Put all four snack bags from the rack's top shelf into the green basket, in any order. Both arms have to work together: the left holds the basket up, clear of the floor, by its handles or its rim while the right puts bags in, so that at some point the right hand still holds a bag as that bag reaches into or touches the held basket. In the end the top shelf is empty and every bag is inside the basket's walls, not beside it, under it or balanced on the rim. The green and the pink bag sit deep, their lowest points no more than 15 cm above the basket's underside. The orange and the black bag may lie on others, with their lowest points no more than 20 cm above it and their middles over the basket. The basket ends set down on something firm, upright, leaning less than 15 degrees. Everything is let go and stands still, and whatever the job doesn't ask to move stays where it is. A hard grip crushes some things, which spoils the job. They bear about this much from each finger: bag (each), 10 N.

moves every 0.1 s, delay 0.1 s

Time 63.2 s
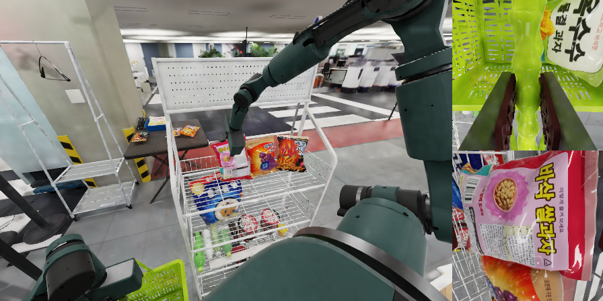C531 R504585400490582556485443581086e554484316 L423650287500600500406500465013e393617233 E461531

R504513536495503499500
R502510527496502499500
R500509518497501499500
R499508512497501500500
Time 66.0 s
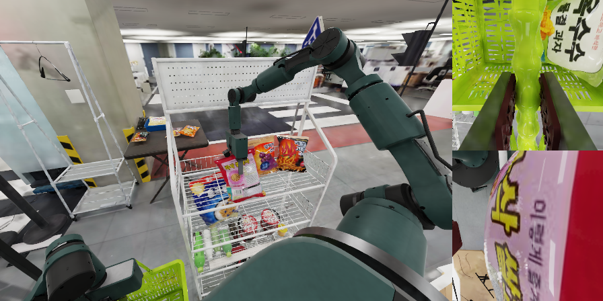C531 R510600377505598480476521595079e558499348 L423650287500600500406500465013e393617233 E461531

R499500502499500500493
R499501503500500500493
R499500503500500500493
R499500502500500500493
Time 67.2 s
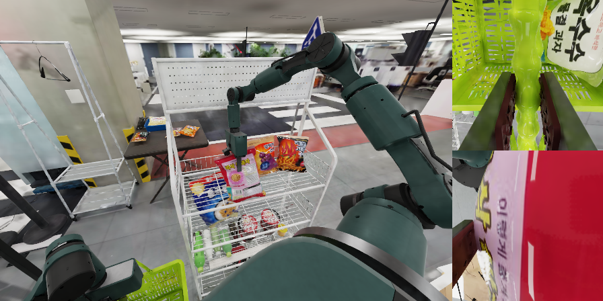C531 R510600378506597478476522594057e557500350 L423650287500600500406500465013e393617233 E461531

R500500500500500500493
R500500500500500500495
R500495500500500500507
R499491500
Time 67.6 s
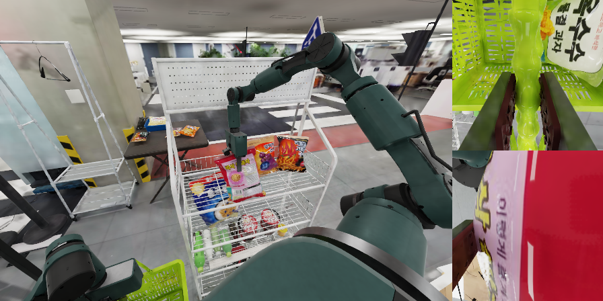C531 R510600378506597478476523594056e557500349 L423650287500600500406500465013e393617233 E461531

R499483500
R499475500499500500500
R499479492499502501500
R498485484499505501500
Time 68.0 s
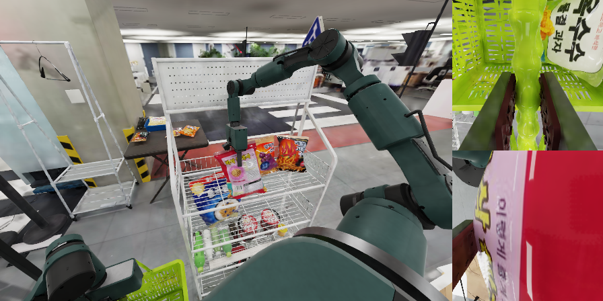C531 R510592377505597477477523594056e559498347 L423650287500600500406500465013e393617233 E461531

R497492471499510500500
R495497461499513500500
R494499451498516500500
R494499445498519500500
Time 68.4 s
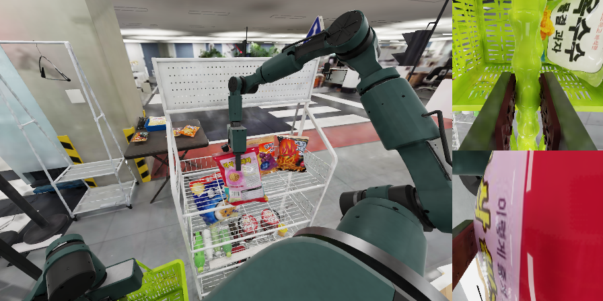C531 R508590361501596474496526596056e562492339 L423650287500600500406500465013e393617233 E461531

R494500442498520501500
R493500441498520501500
R490503445498520500500
R487506448498521501500
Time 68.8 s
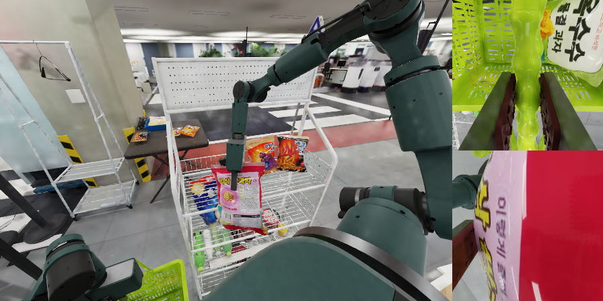C531 R505591337492596472525530592056e566485327 L423650287500600500406500465013e393617233 E461532

R483512453498522501500
R479517458498523502500
R474523464498524502500
R471527468497525502500
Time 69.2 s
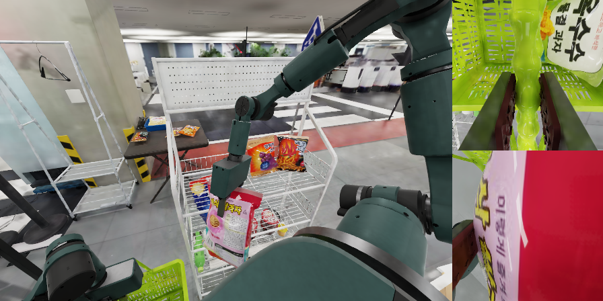C531 R496597318480594474555533577056e562482319 L423650287500600500406500465013e393617233 E461532

R469530474497524503500
R469532478497523503500
R470531482497521502500
R473529483497519502500
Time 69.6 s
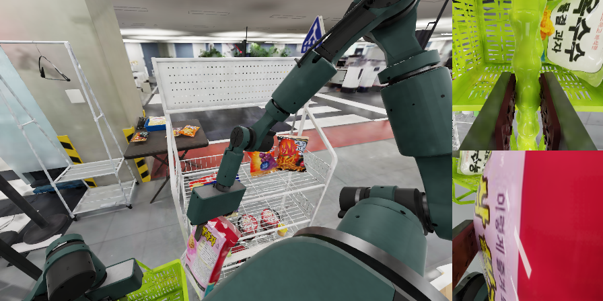C531 R482610309467592479576539553056e551486322 L423650287500600500406500465013e393617233 E461532

R476526486498515503500
R479524487497512503500
R482524489497509504500
R483524491497507504500
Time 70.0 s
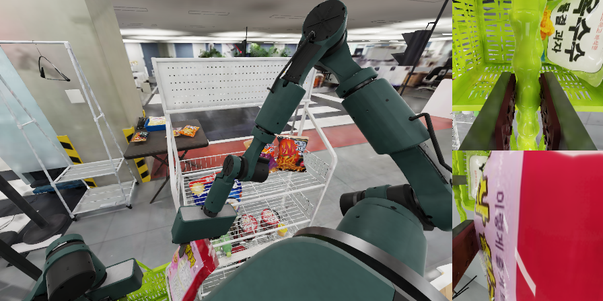C531 R472621304459590483582544536056e541499337 L423650287500600500406500465013e393617233 E461531

R482526491496505505500
R480528490496503507500
R480531490496501508500
R480534491496500508500
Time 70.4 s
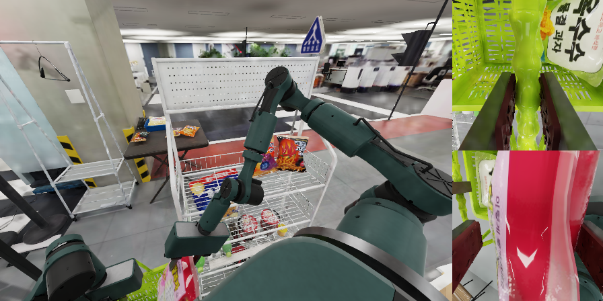C531 R465631301451585481579552531054e535520357 L423650287500600500406500465013e393617233 E461531

R480536492497500508507
R481537492497500507500
R500500500500500500500
R500500500500500500507
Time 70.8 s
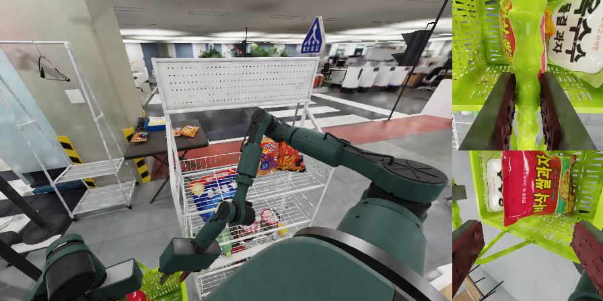C531 R457643299443579478574561529052e531546367 L423650287500600499406500465013e393617233 E461531

R493505499
R499508498
R500499500500500500507
hold
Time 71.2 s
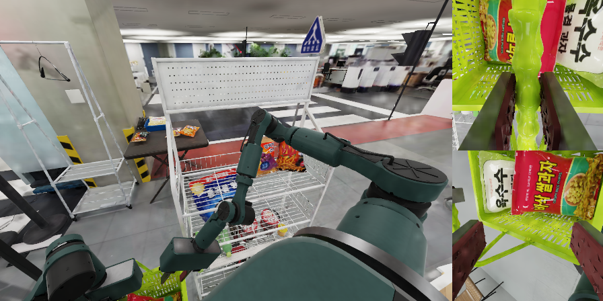C531 R457644299442579478573562529050e531546367 L423650287500600499406500465013e393617233 E461531

hold
R500500499500500500507
hold
hold
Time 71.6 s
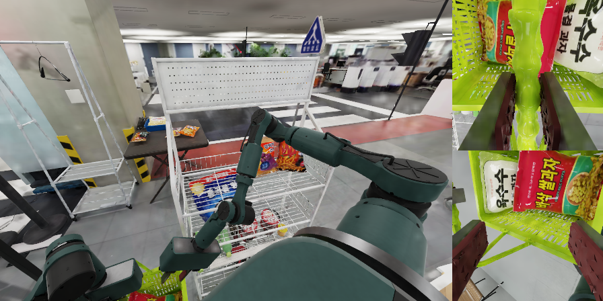C531 R457644299442579478573562529047e531546367 L423650287500600499406500465013e393617233 E461531

R500500500500500500507
R504499502500500500515
R509497504500500500516
R521493508500500500514
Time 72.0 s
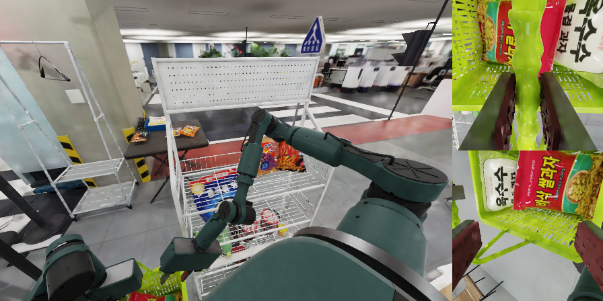C531 R459643299443579478573562529062e534545368 L423650287500600499406500465013e393617233 E461531

R531490511500500500508
R541486516500500499513
R547483519501499498511
R545478522504495496510
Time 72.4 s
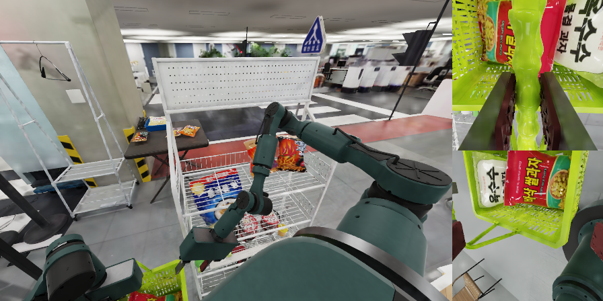C531 R472638304443580478574561529078e545539371 L423650287500600499406500465013e393617233 E461531

R541474522507490494507
R531472522510486492500
R523471521512483490500
R518469522514480488500
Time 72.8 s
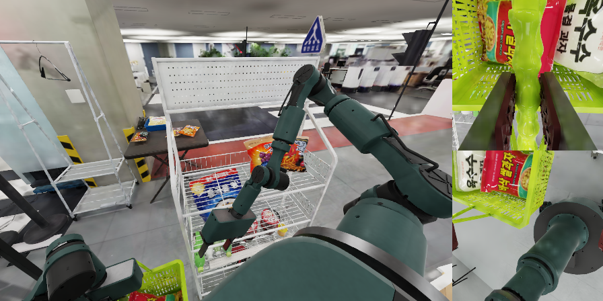C531 R490627313459589479572546551085e557508355 L423650287500600499406500465013e393617233 E461532

R518468523515479487500
R519466525517477487500
R521466526517476486500
R523467530517477487500
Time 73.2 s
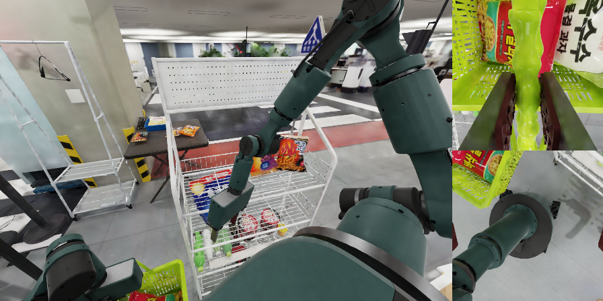C531 R499613322483598490557518580085e554485319 L423650287500600499406500465013e393617233 E461532

R524468532517477488500
R525470536517479491500
R526472539517481492500
R528474543517482494500
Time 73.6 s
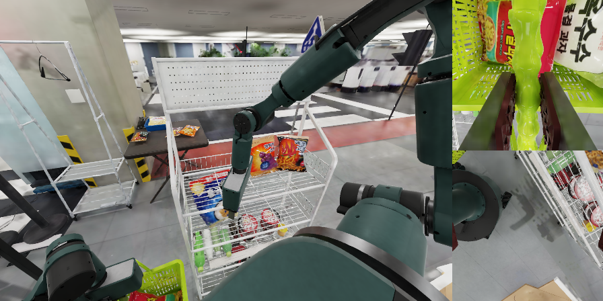C531 R508602335497600509532492594085e557481302 L423650287500600499406500465013e393617233 E461532

R530475546516483496500
R532477550516484497500
R532479552516485499500
R533480553515485500500
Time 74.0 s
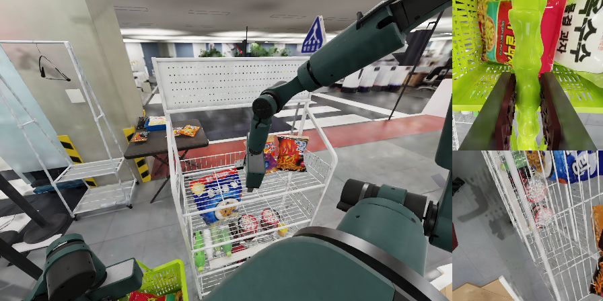C531 R521592356499595532506468594086e568479297 L423650287500600500406500465013e393617233 E461532

R533480554515485500500
R532481552515486501500
R530482549514487501500
R525485541511489500500
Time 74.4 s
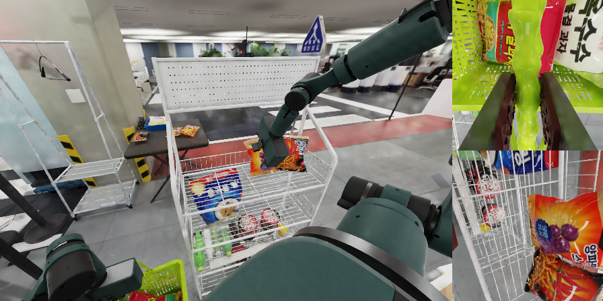C531 R535584378489585551486448584086e585480299 L423650287500600500406500465013e393617233 E461532

R521488534509491500500
R513492522506494501500
R508495513504497501500
R503497506
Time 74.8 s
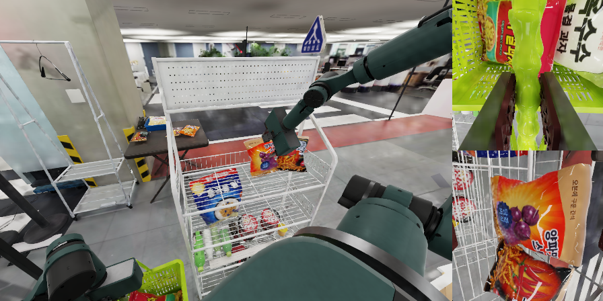C531 R543580390482579559477438575086e596482302 L423650287500600500406500465013e393617233 E461532

R501499502
hold
hold
R500502505
R501503511499500499500
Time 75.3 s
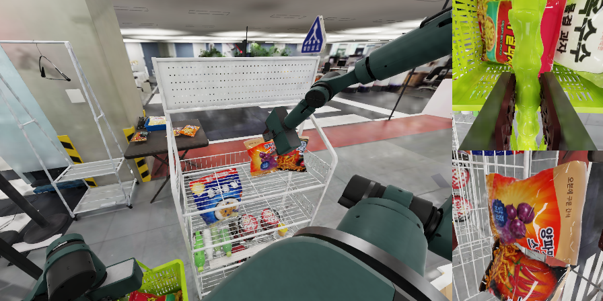C531 R543579391482578560477438575086e597483303 L423650287500600500406500465013e393617233 E461532

R503507525497500499500
R504511536496500499500
R505515543495500499500
R504516547495500499500
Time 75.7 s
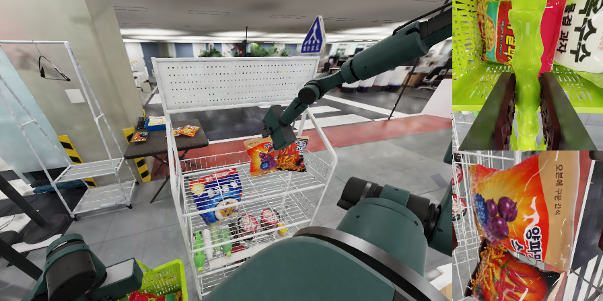C531 R544583406482581556475441577086e598486318 L423650287500600500406500465013e393617233 E461532

R504515542495500499500
R503513535495500499500
R500510525497501499500
R498508518498501499500
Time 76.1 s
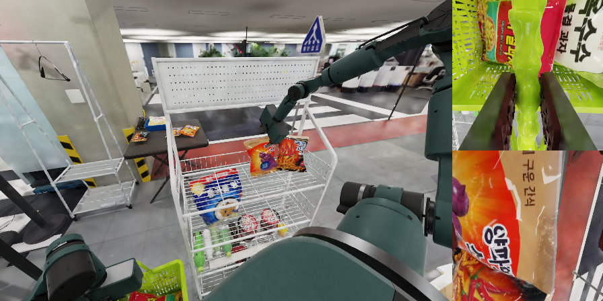C531 R545587420484584552474446580086e598491332 L423650287500600500406500465013e393617233 E461532

R497508512497500499500
R497508510496500499500
R499507503495500499500
R501506497494500498500
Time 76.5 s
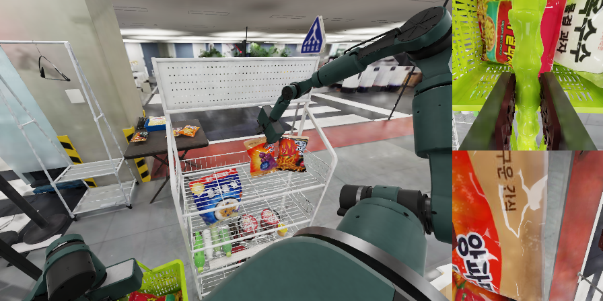C531 R544590425485587548473450582086e595494339 L423650287500600500406500465013e393617233 E461532

R502506495493500498500
R502505495493500498500
R502505493492500498500
R503505492491500497500
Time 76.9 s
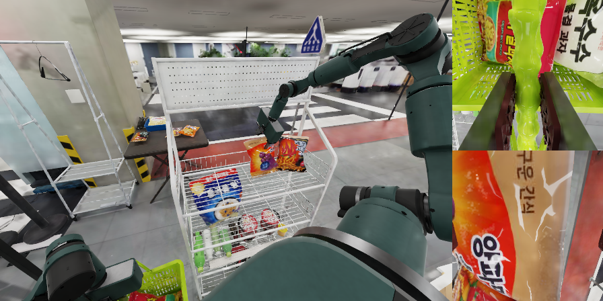C531 R544593422488592537472461588086e594496343 L423650287500600500406500465013e393617233 E461532

R503506492491500497500
R503506491491500497500
R505507484490501497500
R507508477489501497500
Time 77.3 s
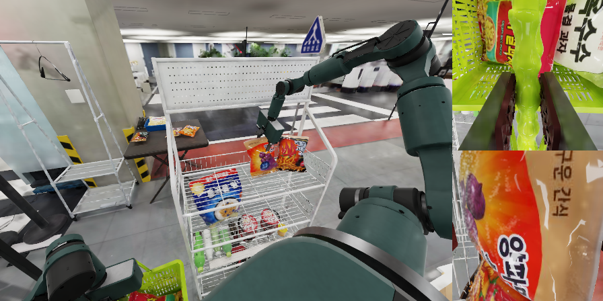C531 R546595419492596525471473592086e593497345 L423650287500600500406500465013e393617233 E461531

R509509473489500497500
R510510470489500496500
R510510469489501496500
R509510469490502497500
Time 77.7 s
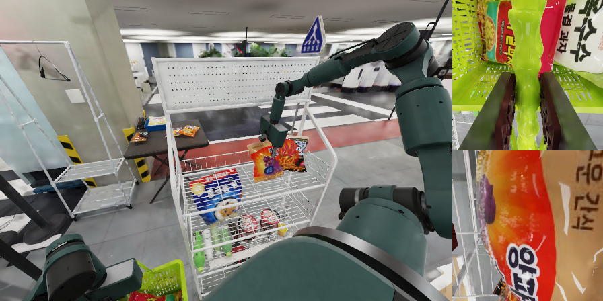C531 R549599407497599510470490595086e592498346 L423650287500600500406500465013e393617233 E461531

R509509469491502498500
R509509470492502498500
R509509471493503498500
R509508473494503498500
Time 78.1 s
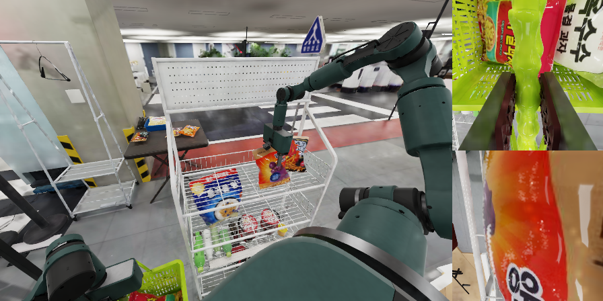C531 R554604393501600495473505596086e594498345 L423650287500600500406500465013e393617233 E461532

R507504479496502499500
R504501484496501499500
R503497488495500499495
R503494491495500499495
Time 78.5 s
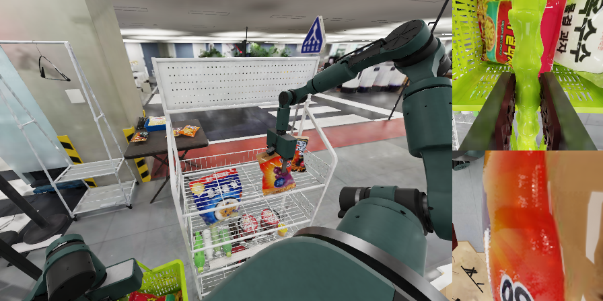C531 R556605386503599489475511596085e595497344 L423650287500600500406500465013e393617233 E461532

R502493493495500499493
R501493495495500499493
R500496500497500499493
R500500503499500499493
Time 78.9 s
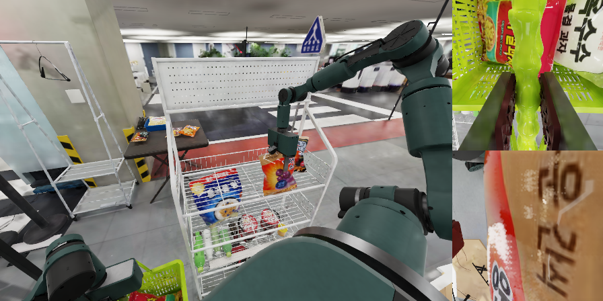C531 R556602383504598482476518595077e595497345 L423650287500600500406500465013e393617233 E461532

R500501503500500500493
R499500502500500500493
R499500502500500500493
R500501502500500500493
